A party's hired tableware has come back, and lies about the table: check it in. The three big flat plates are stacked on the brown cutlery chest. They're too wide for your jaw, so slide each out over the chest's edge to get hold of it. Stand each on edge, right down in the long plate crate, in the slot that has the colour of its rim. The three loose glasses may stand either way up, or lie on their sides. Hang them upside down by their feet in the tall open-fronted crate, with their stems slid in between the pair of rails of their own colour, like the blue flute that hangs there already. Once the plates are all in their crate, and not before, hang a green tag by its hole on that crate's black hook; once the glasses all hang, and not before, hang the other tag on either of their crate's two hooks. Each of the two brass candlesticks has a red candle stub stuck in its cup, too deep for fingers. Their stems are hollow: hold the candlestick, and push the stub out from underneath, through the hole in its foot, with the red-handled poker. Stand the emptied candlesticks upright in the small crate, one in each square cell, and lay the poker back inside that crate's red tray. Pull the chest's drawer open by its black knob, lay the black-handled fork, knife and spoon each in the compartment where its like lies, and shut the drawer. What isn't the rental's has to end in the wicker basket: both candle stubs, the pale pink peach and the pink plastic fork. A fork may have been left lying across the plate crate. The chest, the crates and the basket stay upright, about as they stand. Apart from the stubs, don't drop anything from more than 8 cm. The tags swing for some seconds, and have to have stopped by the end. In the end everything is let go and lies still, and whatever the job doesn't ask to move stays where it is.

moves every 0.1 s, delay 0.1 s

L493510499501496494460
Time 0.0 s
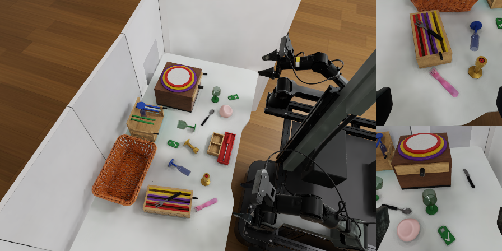C558 R580707456413541527532505595100 L541717308427563525533501594100

L486519499502493487460
L480527499503490482460
L478530499503488481474
L479530501502488481486
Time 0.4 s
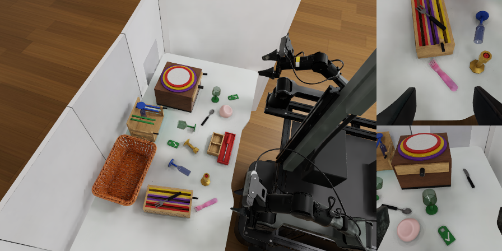C558 R580707456413541527532505595100 L538722308434572522526495596049

L480530502502487482500
L482531503502487482500
L483531504502486482500
L484532507502486482500
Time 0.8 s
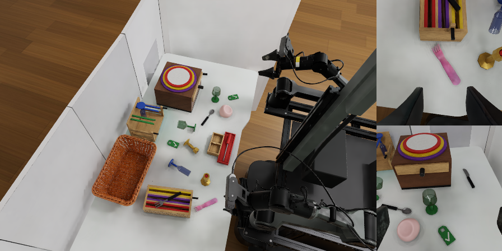C558 R580707456413541527532505595100 L532732308449585515511489599041

L484532507501486483500
L485532509500486483500
L486533510500486483500
L487533512500486483500
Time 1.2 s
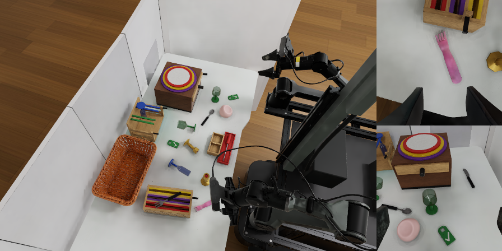C558 R580707456413541527532505595100 L527743311467594509492488599041

L486531513500485484500
L485528514500486486500
L486525514500487488500
L488521513500489490500
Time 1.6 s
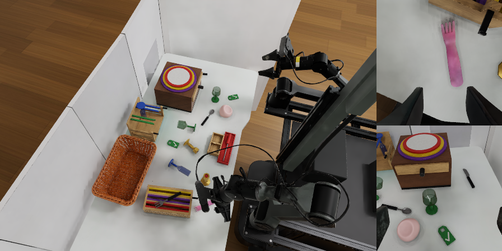C558 R580707456413541527532505595100 L524753313485599503475493597041

L491517511500491492500
L493514510500493493500
L495512508500494495500
L496510508501495496500
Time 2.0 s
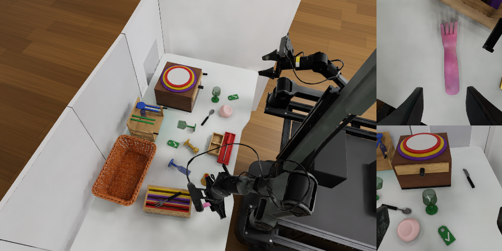C558 R580707456413541527532505595100 L522759316494600500466498594041

L496509507501495496500
L496509507501496496500
L496509506500496496500
L497508505500496497500
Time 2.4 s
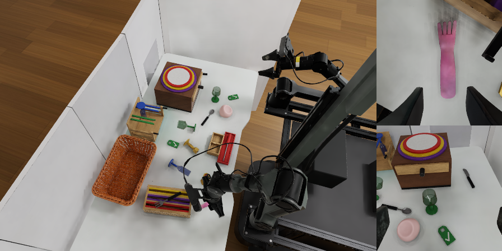C558 R580707456413541527532505595100 L521762317499600500462499593041

L497505504500497498500
L498502504
L499501503
L499501503
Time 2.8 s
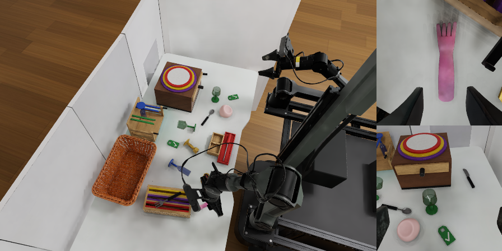C558 R580707456413541527532505595100 L520763318501600500460501592041

L500501503
L500501503
L500501502
L499500502
L499500501
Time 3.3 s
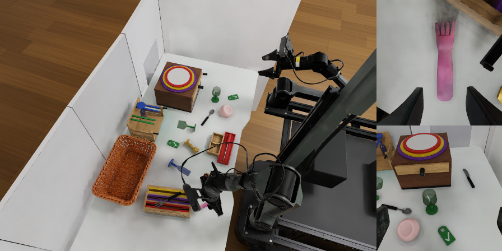C558 R580707456413541527532505595100 L520764318501600500459501591041

hold
hold
hold
L496507499500499500500
L493515498
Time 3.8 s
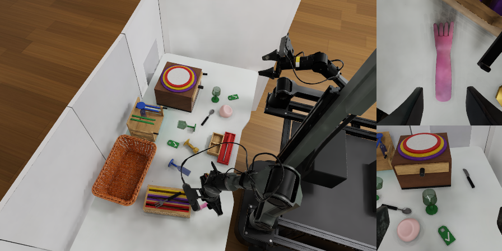C558 R580707456413541527532506595100 L520764319501600500459501591041

L492520498
L494519498
L497517497
L500511497
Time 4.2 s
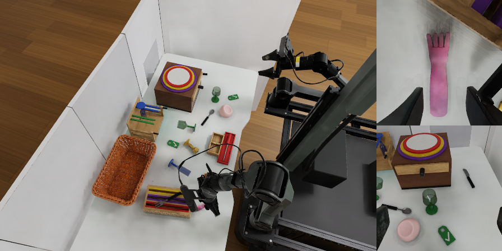C558 R580707456413541527532506595100 L518769319501600501458500591041

L503510496
L504510495
L505511495
L505511495
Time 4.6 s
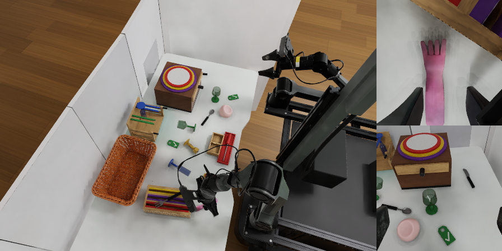C558 R580707456413541527532506595100 L517772320500600501458499591041

L505511495
L505509495
L505506495
L505504495
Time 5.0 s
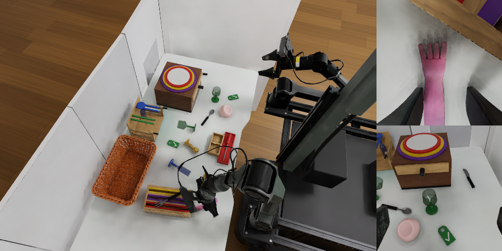C558 R580707456413541527532506595100 L517775320500600501458499591041

L505503494
L506502494
L506502494
L505502495
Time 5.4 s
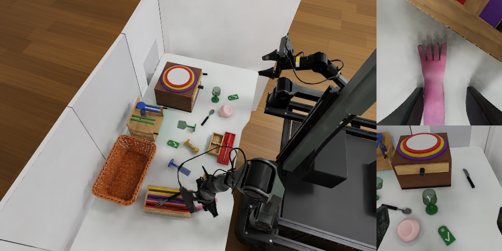C558 R580707456413541527532506595100 L517775320500600501458499591041

L504501496
L504501496
L504501496
L504501496
L503501497
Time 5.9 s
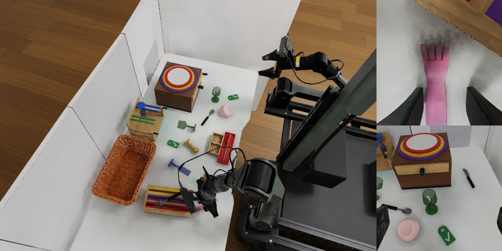C558 R580707456413541527532506595100 L517776319500600501458499591041

L503501497
L503501498
L502501499
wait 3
L501500499500500500470
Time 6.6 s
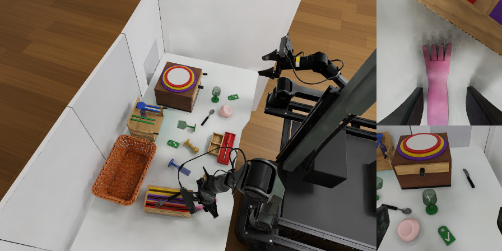C558 R580707456413541527532506595100 L517776319500600501458499591041

L501500500500500500470
L501500500500500500483
L501500500500500500493
L500500500500500500493
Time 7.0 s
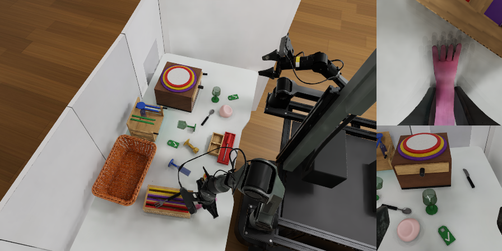C558 R580707456413541527532506595100 L517776319499600501458499591017

L500500500500499500493
hold
hold
hold
hold
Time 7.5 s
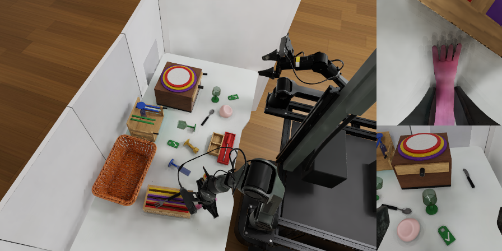C558 R580707456413541527532506595100 L517776319499600501458499591017

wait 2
L500487500
L500474499
L503469495
L498468495500501503490
L495471493501502504490
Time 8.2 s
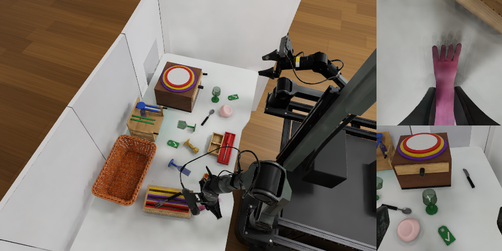C558 R580707456413541527532506595100 L521770316503600499458503591017

L495473490501502505504
L489469487500504506500
L483464486499505507500
L467458490499507508490
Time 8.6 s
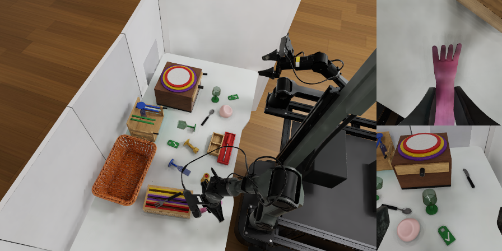C558 R580707456413541527532506595100 L521763312501600498459503591017

L451453495499509510490
L444459504500509510504
L446467509500508509500
L449475512500507507500
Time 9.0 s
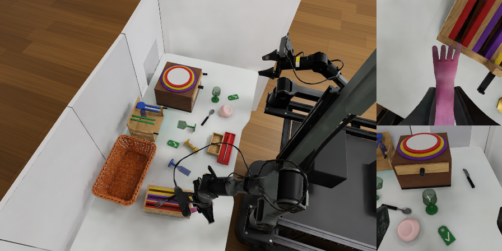C558 R580707456413541527532506595100 L509752310495600496466502594017

L463483509501505505490
L463484511501506505490
L460485514501506505504
L453483518501506506500
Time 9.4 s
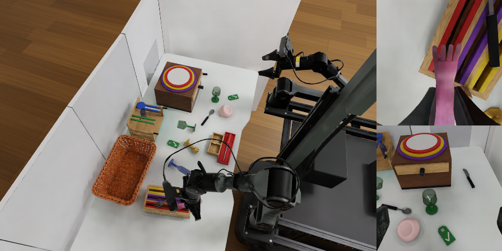C558 R580707456413541527532506595100 L498748312492600496471501596017

L461485515501505506500
L461484516501505506490
L458484517501506506490
L452483519501507506504
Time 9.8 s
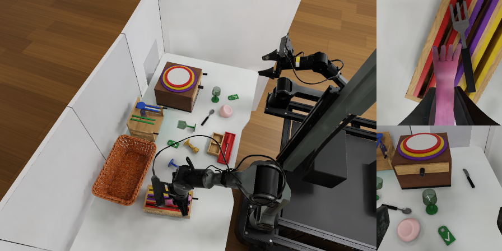C558 R580707456413541527532506595100 L486746315489599496475501597017

L461484517501506506500
L462484517501506506500
L460483518501506506490
L454482520500507507490
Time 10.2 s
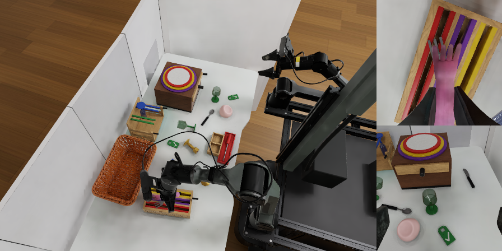C558 R580707456413541527532506595100 L475745319486599497480500598017

L463484517501506506504
L463484518501506507500
L460483518501506507500
L454482521501506508490
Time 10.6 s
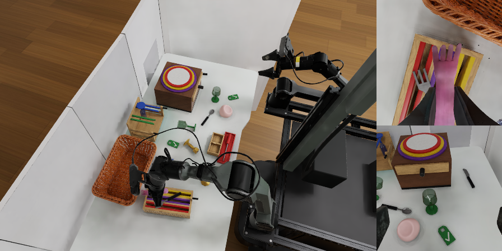C558 R580707456413541527532506595100 L463743322482598497485500599017

L463483518501506507490
L463484518501506507504
L460485519501507507500
L455485521501507508500
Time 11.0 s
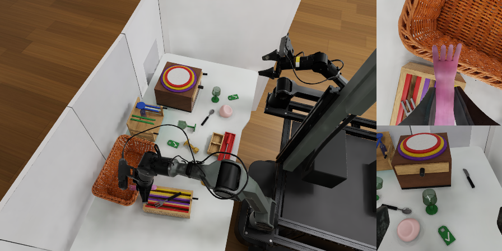C558 R580707456413541527532506595100 L451742326478598498489500599017

L466486518501506507490
L467492518501506507490
L464497519501506508504
L463499519501506508500
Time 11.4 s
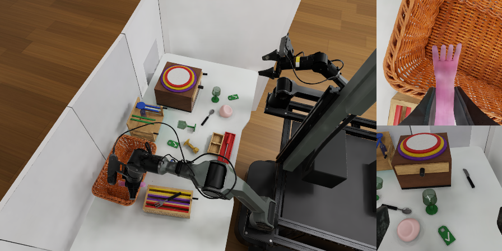C558 R580707456413541527532506595100 L440743330474597499494500600017

L466507518501506507500
L470512517501506507490
L478507514501505506490
L483507512501504506504
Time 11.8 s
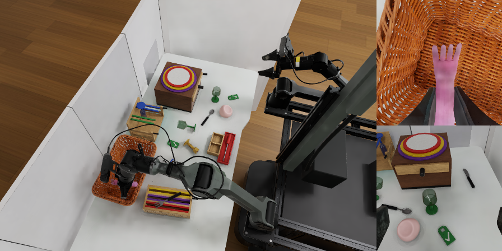C558 R580707456413541527532506595100 L432751333472596499499501600017

L485504511502503507500
L485503511502503507490
L488499510502502506490
L492500509501502505504
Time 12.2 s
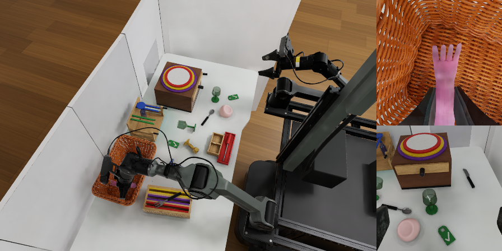C558 R580707456413541527532506595100 L429757334470596500500500600017

L493499509501502505500
L493499509502502505500
L493498509502501505490
L492497509502501505490
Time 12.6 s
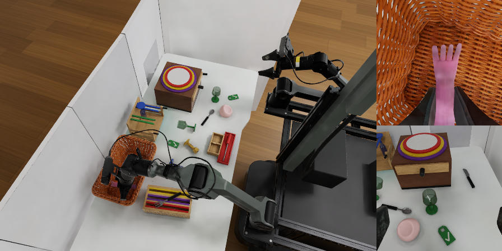C558 R580707456413541527532506595100 L429761334470595499501501600017

L492497508502501504504
L493497508502501504500
L494496508502501504500
L494493508502501504490
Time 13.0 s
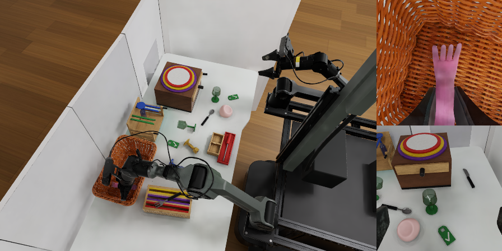C558 R580707456413541527532506595100 L429764334470595499501501600017

L494491508502501504490
L494490507502501504504
L494490507502501504500
L494490507502501504490
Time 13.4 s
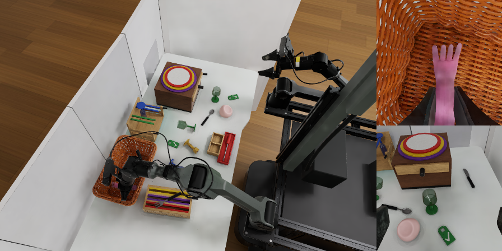C558 R580707456413541527532506595100 L429765334469595500501501600017

L495490507501501503490
L496490506501501503504
L496491505
L496492502
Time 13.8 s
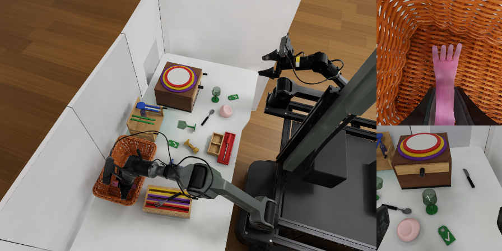C558 R580707456413541527532506595100 L428764335468595500502500600017

L496492501501500502490
L497493500
L498495500501500501504
L499498500
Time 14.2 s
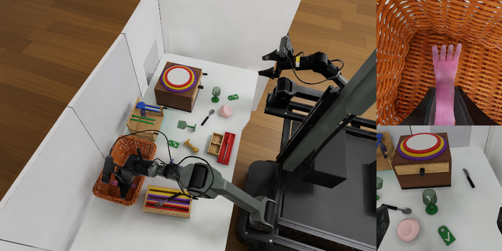C558 R580707456413541527532506595100 L428763336467594501502500600017

hold
L500500499500500500490
hold
L500501499500499500520
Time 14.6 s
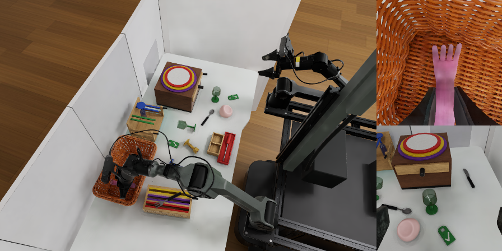C558 R580707456413541527532506595100 L427762336466594501502500600017

L500501499500499499520
L500501499500500499514
hold
L503504499
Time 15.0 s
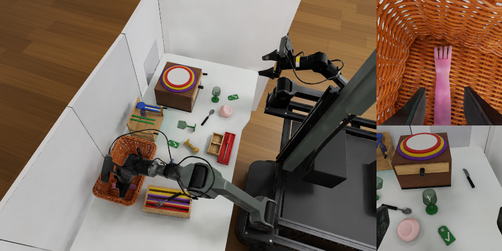C558 R580707456413541527532506595100 L427761336465594501502499600036

L503504499
L503504500
L502503500
L501503500
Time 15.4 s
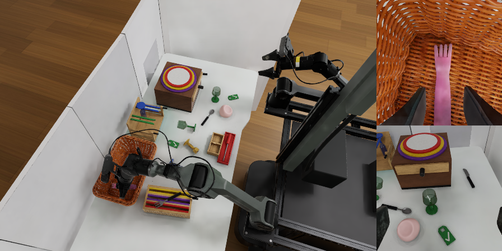C558 R580707456413541527532506595100 L427761336466594501502499600036

L501503500
L500502500
L502486500
L503470500
L508460505500502500500
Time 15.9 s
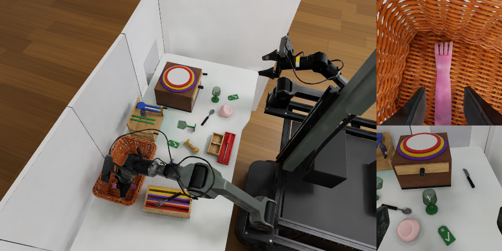C558 R580707456413541527532506595100 L428761336468595501502500600036

L511453511501505501500
L517459522501511501500
L523468532501515501500
L524478533501515500500
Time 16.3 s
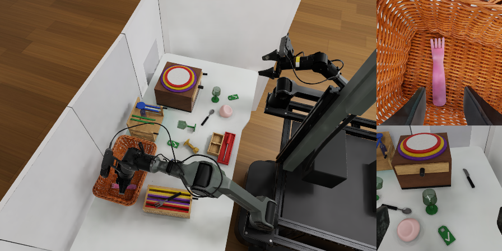C558 R580707456413541527532506595100 L431749339468595503508500600036

L528486534500515499500
L528489534501516499500
L530489535501516499500
L520490526501512500500
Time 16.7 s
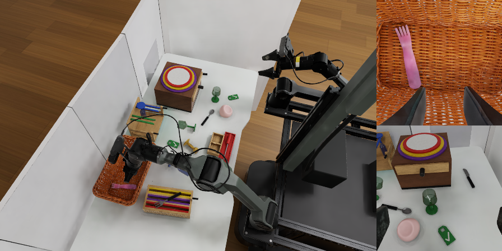C558 R580707456413541527532506595100 L440746349472595509525499597036

L521490527501512501500
L524491529501513501500
L529491534501515501500
L522492527502512501500
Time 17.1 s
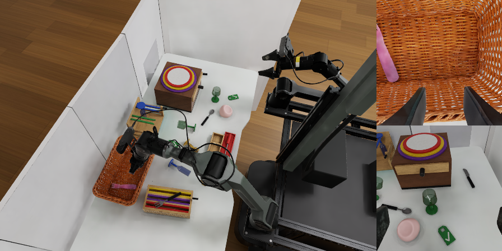C558 R580707456413541527532506595100 L447744357475596513538498592036

L523493527502512501500
L525494528502513501500
L530495532502515501500
L524494527502511501500
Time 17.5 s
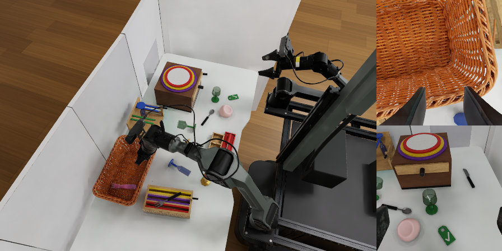C558 R580707456413541527532506595100 L455743366478596517551496586036

L525495526502511501500
L527496527502512501500
L532498531502515502500
L525497525502512502500
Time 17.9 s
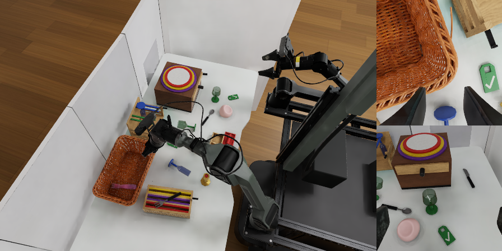C558 R580707456413541527532506595100 L463743374481596521562495578036

L526498525502512502500
L528499526503513501500
L533500530503515501500
L526499525503512501500
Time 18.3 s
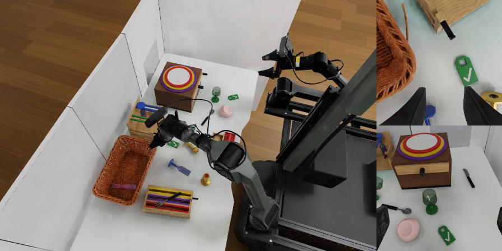C558 R580707456413541527532506595100 L472744382484596525573494568036

L527500524503511502500
L529500525503512502500
L534501529503514502500
L527500523503511502500
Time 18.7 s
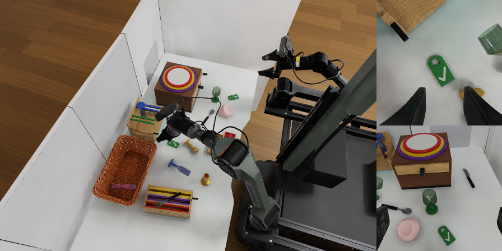C558 R580707456413541527532506595100 L481746390488595529581493558036

L528500523503512502500
L530501524503512502500
L535502527504514502500
L528500522503511502500
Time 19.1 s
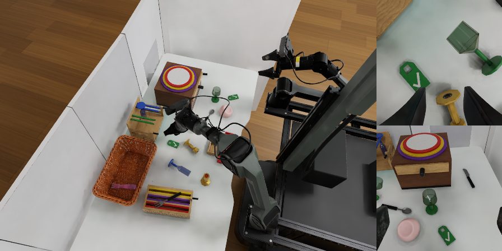C558 R580707456413541527532506595100 L490748397492594532589492546036

L529501521504511502500
L530502522504512502500
L536504525504514502500
L529502521503511502500
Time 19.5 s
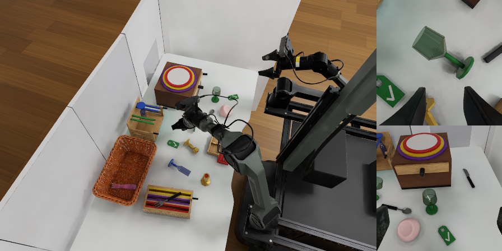C558 R580707456413541527532506595100 L500749404495593536594492533036

L530503520503511502500
L532506521503512501500
L537509523503514501500
L531508519503511501500
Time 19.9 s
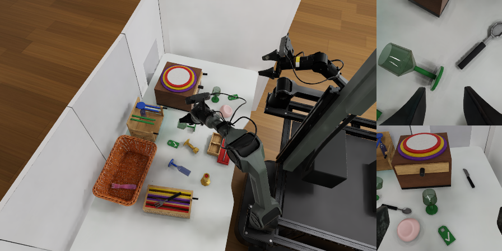C558 R580707456413541527532506595100 L509750411499592539598493520036

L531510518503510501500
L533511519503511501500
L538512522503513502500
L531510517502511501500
